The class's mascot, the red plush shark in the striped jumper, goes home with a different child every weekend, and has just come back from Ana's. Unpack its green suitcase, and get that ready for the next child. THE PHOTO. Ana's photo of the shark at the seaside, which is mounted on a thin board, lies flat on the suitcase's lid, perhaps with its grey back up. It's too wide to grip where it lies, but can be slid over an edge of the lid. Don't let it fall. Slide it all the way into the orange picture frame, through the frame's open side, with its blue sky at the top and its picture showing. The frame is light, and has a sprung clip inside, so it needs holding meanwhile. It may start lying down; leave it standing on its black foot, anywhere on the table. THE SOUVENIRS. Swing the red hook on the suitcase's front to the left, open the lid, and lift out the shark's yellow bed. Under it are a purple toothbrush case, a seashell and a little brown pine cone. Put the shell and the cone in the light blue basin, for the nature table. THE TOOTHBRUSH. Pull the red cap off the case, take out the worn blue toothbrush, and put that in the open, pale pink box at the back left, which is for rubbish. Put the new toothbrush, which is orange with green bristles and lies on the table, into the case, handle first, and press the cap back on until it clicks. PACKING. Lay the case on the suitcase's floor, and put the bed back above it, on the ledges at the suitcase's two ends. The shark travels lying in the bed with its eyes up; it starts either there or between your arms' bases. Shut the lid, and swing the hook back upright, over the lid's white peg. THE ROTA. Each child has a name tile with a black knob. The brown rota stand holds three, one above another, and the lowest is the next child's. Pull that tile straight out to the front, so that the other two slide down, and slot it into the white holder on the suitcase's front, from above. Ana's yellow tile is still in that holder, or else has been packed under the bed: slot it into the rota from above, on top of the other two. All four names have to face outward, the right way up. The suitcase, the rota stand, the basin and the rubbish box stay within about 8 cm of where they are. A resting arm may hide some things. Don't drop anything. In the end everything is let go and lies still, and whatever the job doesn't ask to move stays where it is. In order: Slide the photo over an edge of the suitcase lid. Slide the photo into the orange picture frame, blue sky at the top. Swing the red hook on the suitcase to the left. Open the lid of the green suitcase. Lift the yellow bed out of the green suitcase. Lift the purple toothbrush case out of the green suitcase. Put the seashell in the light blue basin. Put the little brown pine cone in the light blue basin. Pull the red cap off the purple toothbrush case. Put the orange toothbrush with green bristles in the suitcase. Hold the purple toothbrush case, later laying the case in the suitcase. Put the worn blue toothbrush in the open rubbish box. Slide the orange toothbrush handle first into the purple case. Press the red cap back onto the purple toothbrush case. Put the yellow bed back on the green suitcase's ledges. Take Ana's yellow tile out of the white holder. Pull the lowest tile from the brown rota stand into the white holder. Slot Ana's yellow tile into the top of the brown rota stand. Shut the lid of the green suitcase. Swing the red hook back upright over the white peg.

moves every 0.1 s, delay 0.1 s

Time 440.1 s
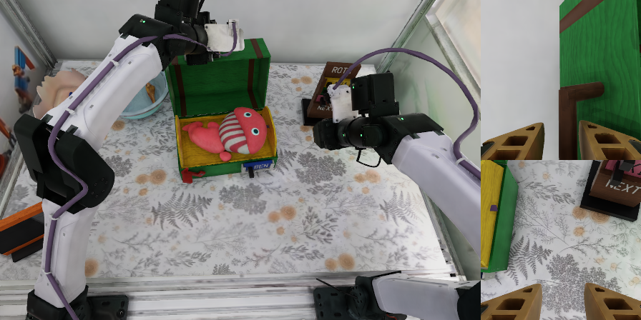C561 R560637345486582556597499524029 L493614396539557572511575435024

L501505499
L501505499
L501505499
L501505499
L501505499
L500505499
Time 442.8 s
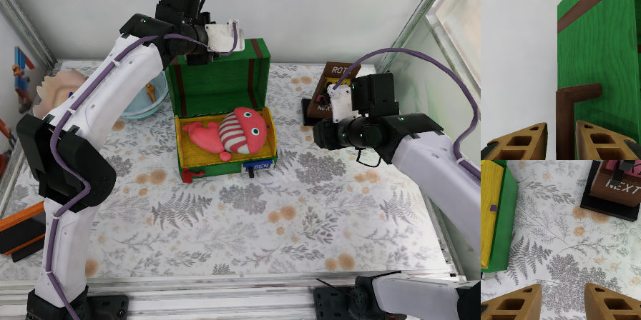C561 R560637345486582556597499524029 L494615395539558571511574434019

L499501501501499501494
L498500502501499501494
L498499502502499500495
L498498503502499500495
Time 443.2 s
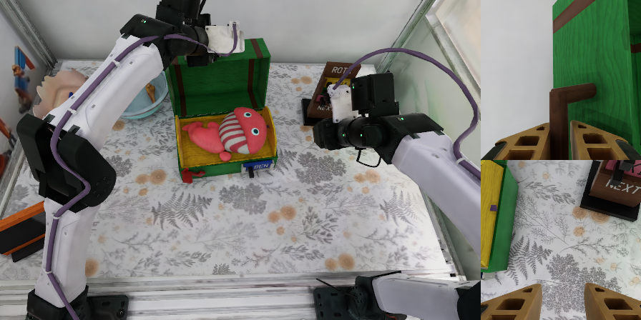C561 R560637345486582556597499524029 L494616395539559571511573433011

L499498502502499500495
L499498502502499501495
L499498502502499501507
L499498502
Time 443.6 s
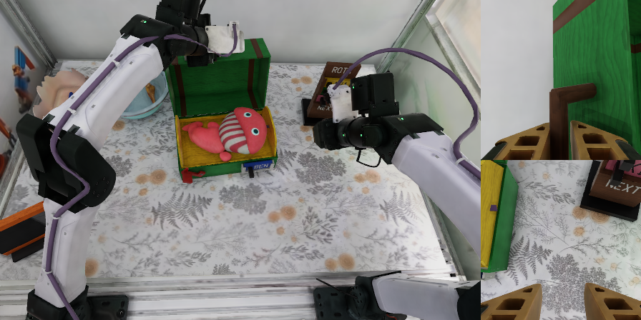C561 R560637345486582556597499524029 L494616395539559571511573433011

L499488502505498500500
L499478502508497499500
L500474489508496498500
L501471475508495498500
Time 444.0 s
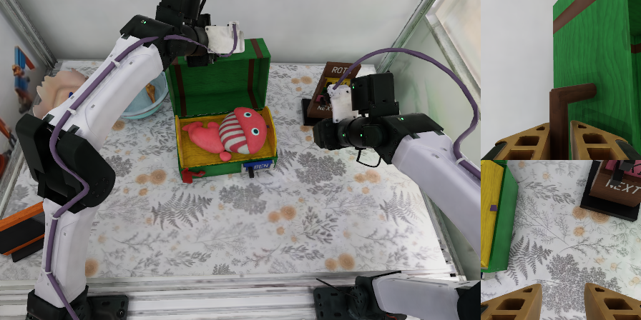C561 R560637345486582556597499524029 L494616395539558571511574434011

L501471475507495497500
L502471466504495496500
L504474458501496496500
L503475457500496496500
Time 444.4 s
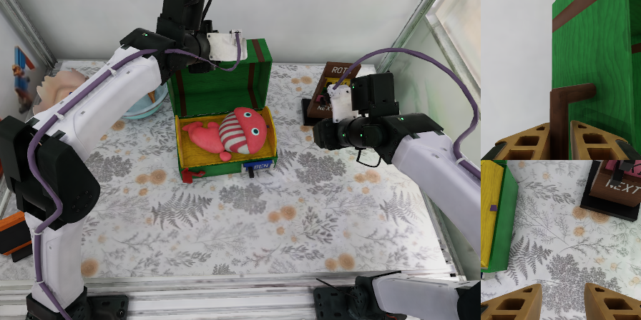C561 R560637345486582556597499524029 L495614389537554575511578438012

L504479453499497495500
L504484452499497495500
L504485457499497495500
L505488456499497495500
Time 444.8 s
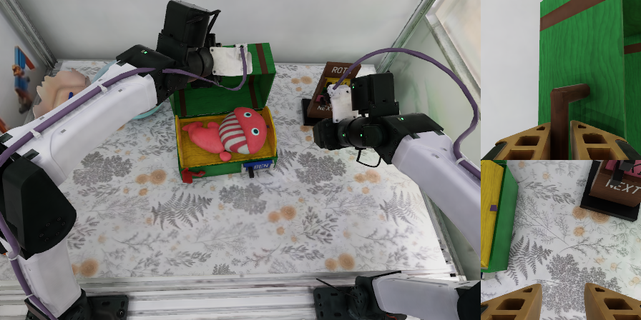C561 R560637345486582556597499524029 L497613377537554576512578438011

L505492454500497494500
L504491461500497493500
L506493461503497493509
L506495463507497494500
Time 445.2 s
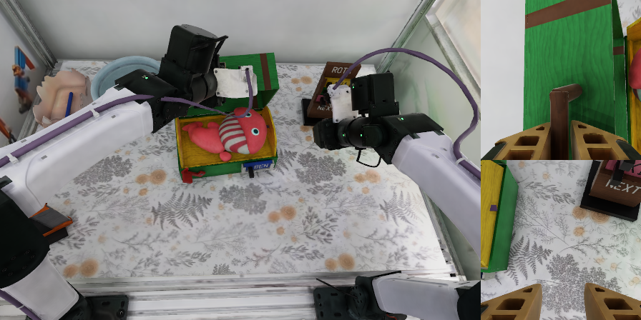C561 R560637345486582556597499524029 L499615365537554576511578439012

L507500458512497494514
L507503458517497496507
L504494474516497496500
L502491482518496495500
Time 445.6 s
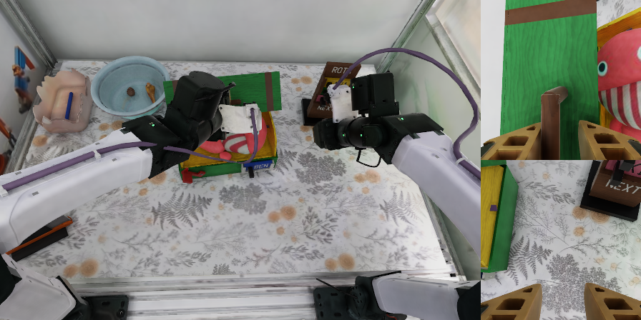C561 R560637345486582556597499524029 L502624350538550578510581443022

L501484486522495494500
L500479486524495493500
L499483486524495494500
L498483489523495494500
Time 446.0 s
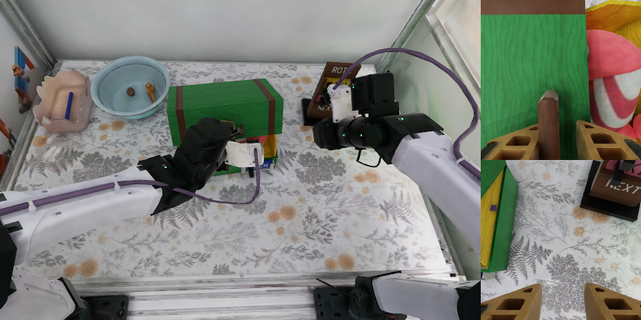C561 R560637345486582556597499524029 L504636342537546581507585448020

L499484490523495494500
L501476496521495493500
L502481496521496493500
L501485495521496493500
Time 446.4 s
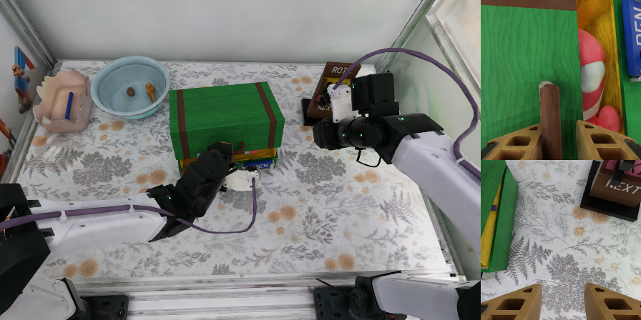C561 R560637345486582556597499524029 L503645335536539585503590457020

L501480497519496492500
L502480499519496492505
L502475501521496490505
L503478502519496490500
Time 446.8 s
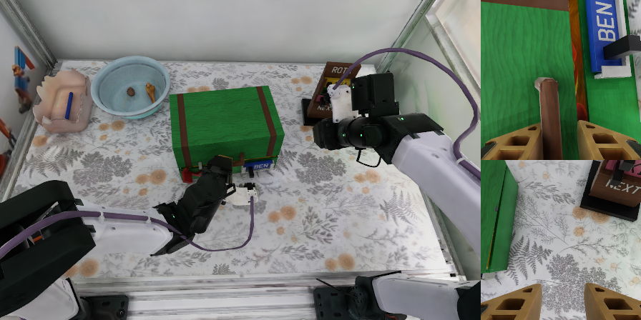C561 R560637345486582556597499524029 L503653332536533587500593464023

L503480502515497492500
L504476503512497492500
L504480502509498494500
L503483501507498496500
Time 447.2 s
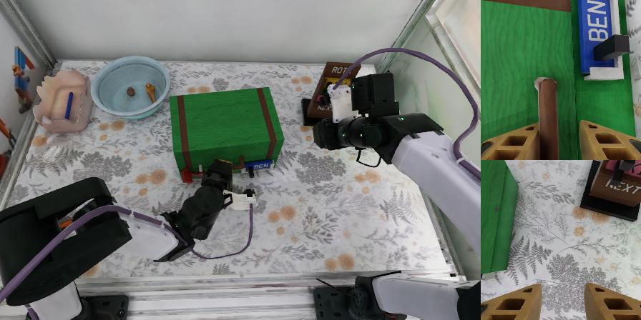C561 R560637345486582556597499524029 L503656331535526590502596471024

L503486501506499497500
L503490500505499498500
L503492499505499498500
L503495499504500499500
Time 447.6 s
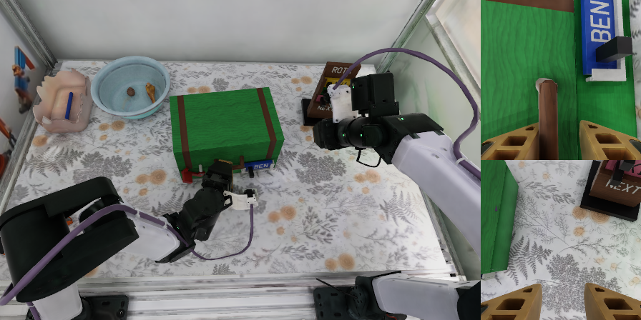C561 R560637345486582556597499524029 L504656331535524591504596473025

L502497499503500500500
L502497498
L502497498
L502497498
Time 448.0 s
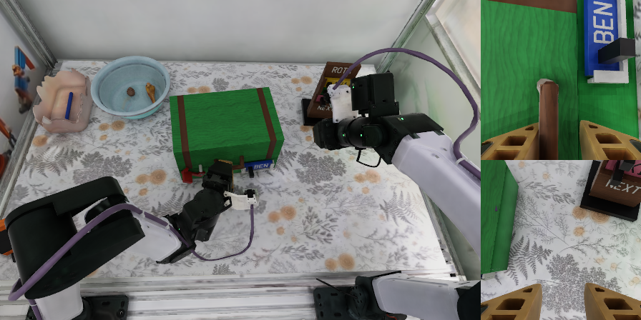C561 R560637345486582556597499524029 L504656331535522591505597475025

L502497498
L502497498
L502497498
L502497498
L502497498
L499492500500498500500
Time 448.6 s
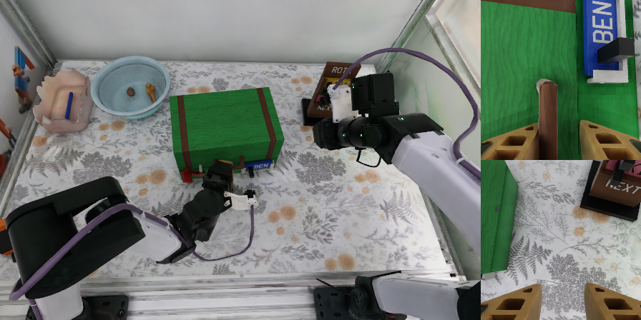C561 R560637345486582556597499524029 L504656331535522591504597475025

L497488501499497499500
L491489487498497497500
L485488474496496495500
L485489474496496495500
L482490478494494490500
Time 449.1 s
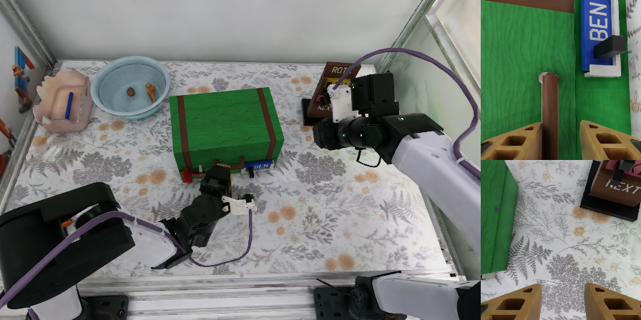C561 R560637345486582556597499524029 L502655327535524591505596473025

L479490483493491485500
L476477491494487475492
L478464497495484468492
L479463501495482464491
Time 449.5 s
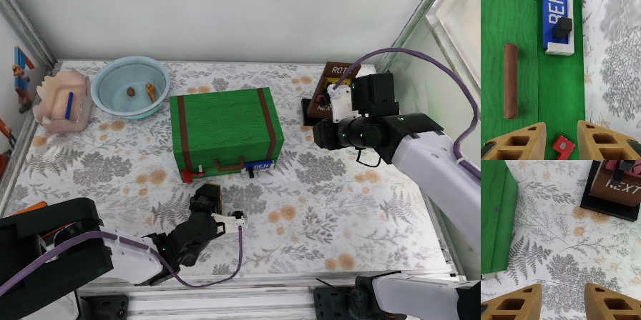C561 R560637345486582556597499524029 L496661318533534588508592462020

L479468501495482464495
L479474501494482465493
L479477502494482466500
L479477504494481465500
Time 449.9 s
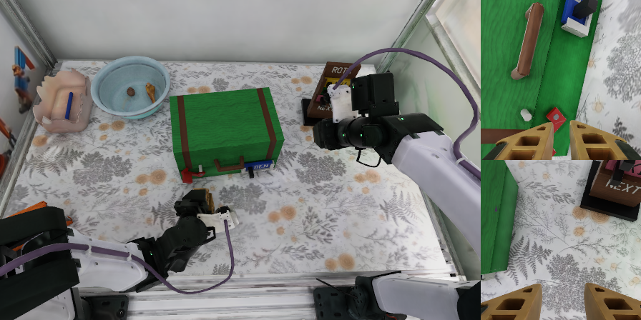C561 R560637345486582556597499524029 L489660315528536589534583456009

L479478505495480465500
L480481505494480465500
L481482505494481465500
L484483505494482465492
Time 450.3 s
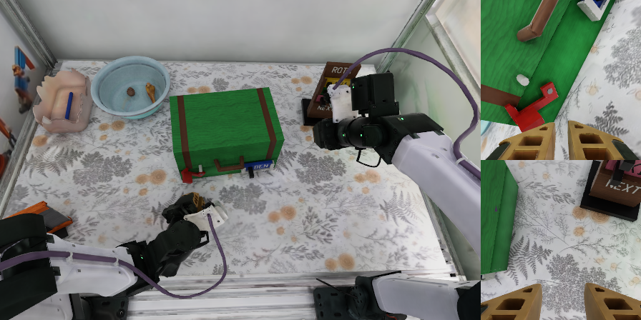C561 R560637345486582556597499524029 L484662313525540588557568454008

L485483506494482465492
L487485507493482466500
L489486507492483466500
L491487507492483466500
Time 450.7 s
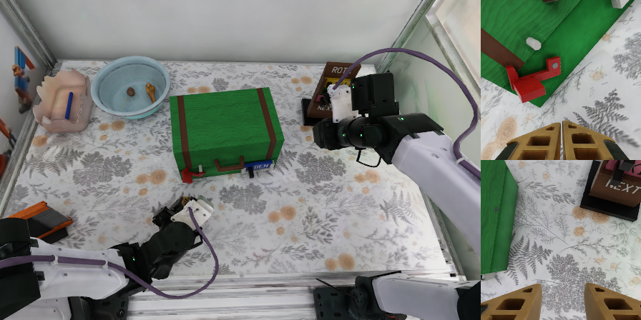C561 R560637345486582556597499524029 L478664311521544587577548458000

L492488507493483467500
L496485508496487473500
L498484510496487472500
L500482513496485470500
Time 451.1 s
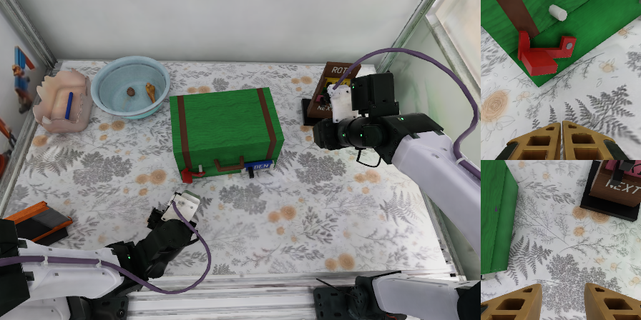C561 R560637345486582556597499524029 L475667311518549585590527465000

L500481514498486473500
L500479514500488478500
L500477515503489481500
L501476516504490483500
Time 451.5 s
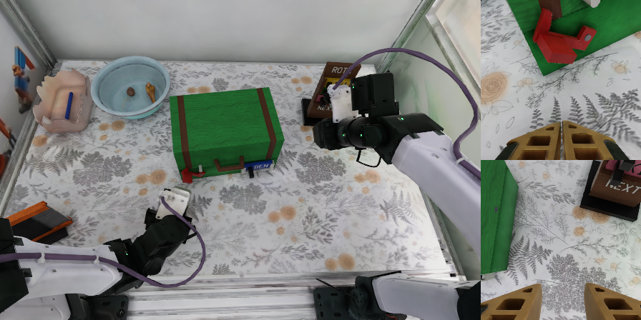C561 R560637345486582556597499524029 L472670312516553583596512474000

L503475515505492485500
L505475514506494487500
L506475513506496488500
L507474513506496489500
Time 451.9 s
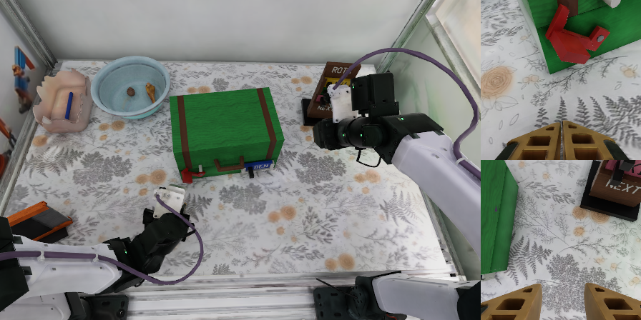C561 R560637345486582556597499524029 L471670312514553583597508478000

L506474513507496489500
L507474513507496489500
L507476512506497490500
L507479510506498492500
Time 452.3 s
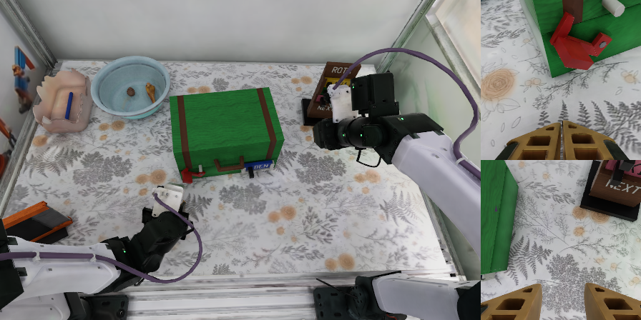C561 R560637345486582556597499524029 L471668313515552584598505480000

L507484508505498494500
L505490505503499496500
L502495503
L500498501
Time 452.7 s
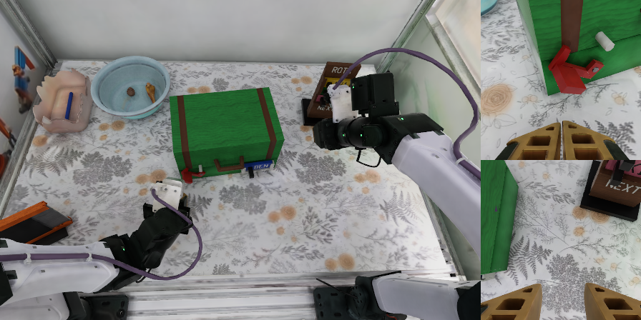C561 R560637345486582556597499524029 L473664315517548586598500481000

hold
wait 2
R507495495507505501500 L506502513503501499500
R514489490514510502500 L513505526505502498500
R518487481518512502500 L508518528501502503500
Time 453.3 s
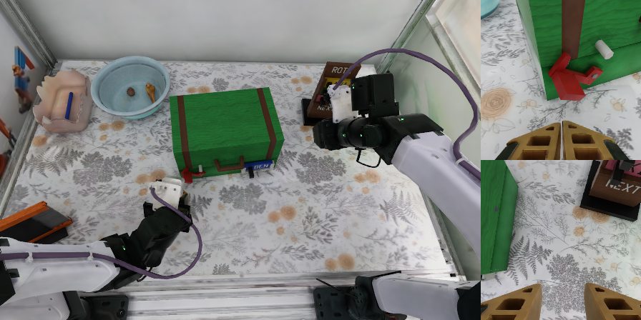C561 R560637344487581557597500523029 L473663318516546588599498483000

R519481479522514502500 L503526520496503507500
R519479481524514502500 L501510509496503506500
R519482481523513503500 L502496503497503504500
R518486479521511503500 L505485501499502502500
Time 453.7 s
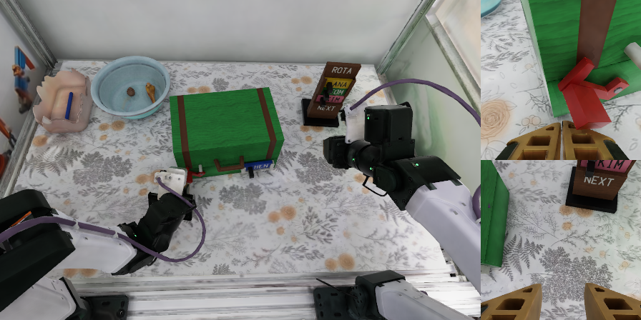C561 R565635335492571570599499513029 L472668324512548587599502486000

R516488479520510503500 L507476501500501500500
R510490487514506501500 L512477502
R506492495509503500500 L514482501
R503493502505502500500 L513494499498500504500
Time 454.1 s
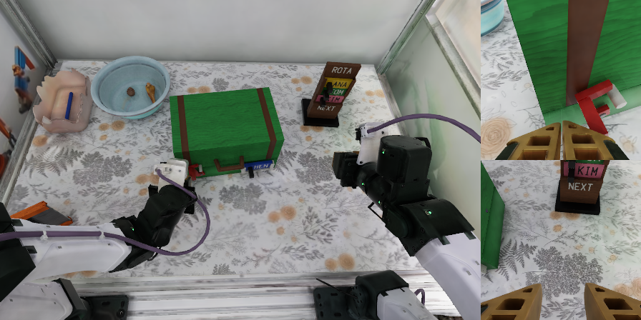C561 R569633328494560579600500507029 L475659327513545589599499486000

R503496502504502500500 L512504495496501505500
R502496502504501500500 L513505496496502505500
R502496502504501500500 L515504497496502504500
R502496502504501500500 L513505497496503503500
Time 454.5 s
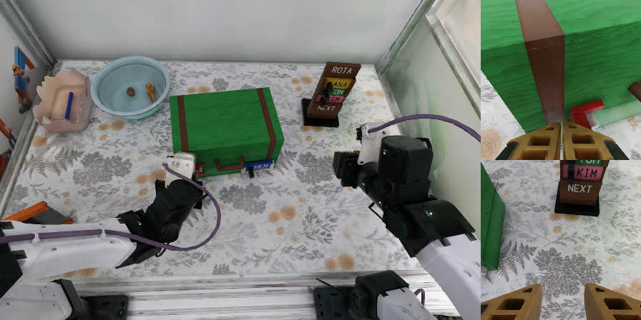C561 R569633328495560580600500507029 L478655327511544589599500487000

R502496502504501500500 L514504497496505500500
R502497502504501500500 L513502497498506498500
R502497501 L513501497499507498500
R502498501 L502508494498505500500
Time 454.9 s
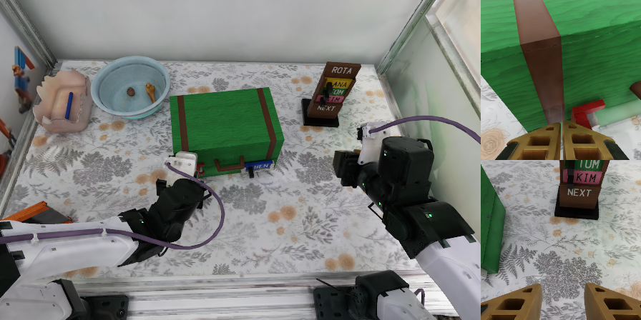C561 R569632328495558581600500507029 L478655327509545589599502488000

R502499501 L490515491496502502500
L483515480495501504500
L478515467493500506500
L477506459493499507514
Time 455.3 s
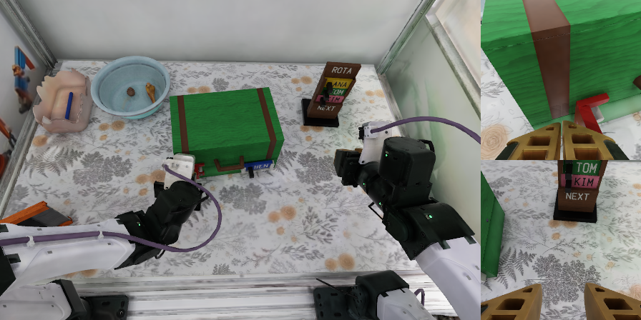C561 R569632329495557582600500506029 L477655325510545589599502488000

L477502456493498509509
L477508466493498511505
L481510473494499510529
L486510479495500509532
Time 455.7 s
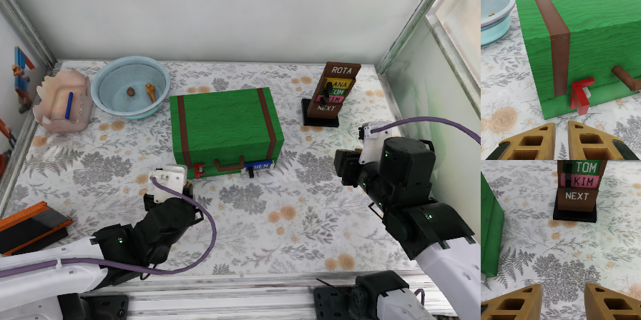C561 R569632329495557582600500506029 L475649316512545588599499488015

L492504480496502507517
L495501483497503505500
L495501486498502504500
L497501489498502504500
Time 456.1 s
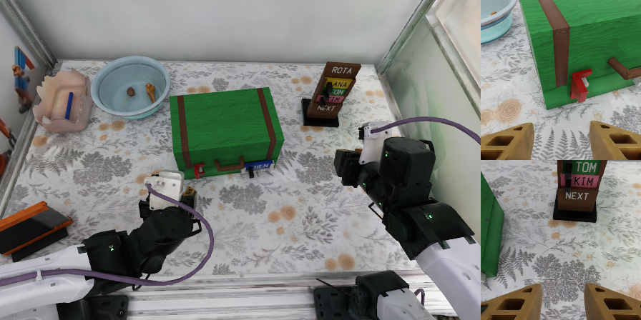C561 R569632329495557582600500506029 L475646312513546588599498486039

L497501491498502505500
L498501492498502505500
L499500492498502504500
L500499492499502503500
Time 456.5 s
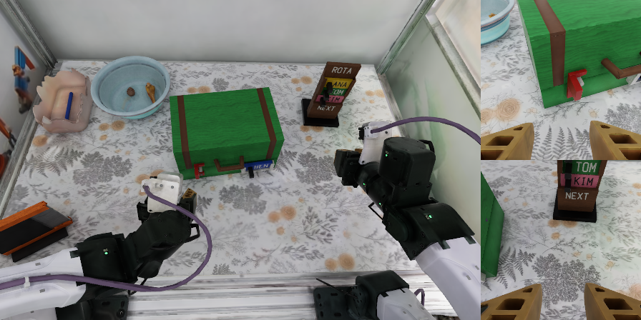C561 R569632329495557582600500506029 L476645310515546588599497484039

L499501493499501504500
L498502494498501505500
L497504495498500505500
L496505496498500505500
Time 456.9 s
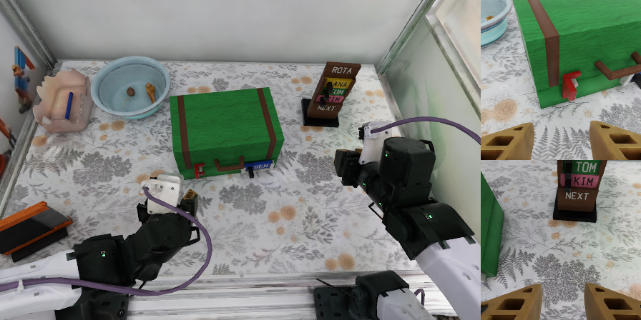C561 R569632329495557582600500506029 L476643309517545588599496483039

L496506496498500505500
L496506496498501505500
L497506496498501505500
L497505497499501504500
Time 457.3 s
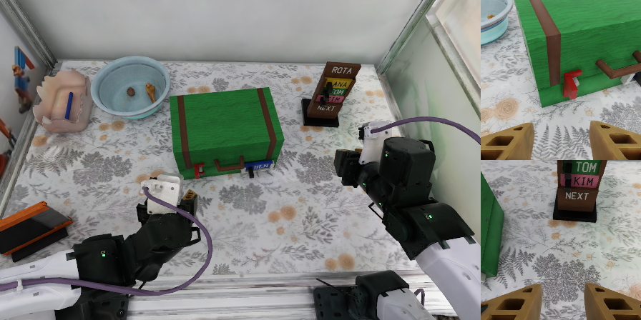C561 R569632329495557582600500506029 L476643308516546587599497484039

L498503498499500503500
L499502499
hold
hold
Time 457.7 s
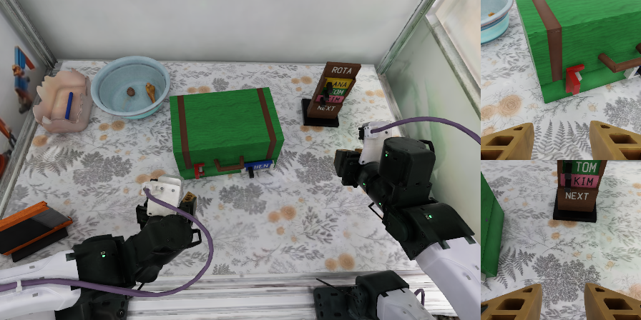C561 R569632329495557582600500506029 L475644308515547587599500483039

hold
hold
hold
hold
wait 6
